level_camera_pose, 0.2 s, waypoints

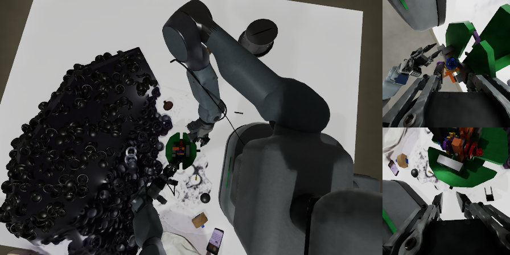R 47 1010 29, -10 90 -42, -49 33 81, 34. L -61 1018 -47, 61 27 75, -43 90 2, 34. Camera 1187, 0 99 12, 100 0 0
R512753257490590458451533581034 L485754238561527575457590502034

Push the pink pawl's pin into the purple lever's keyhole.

R516758262491593464442525578034
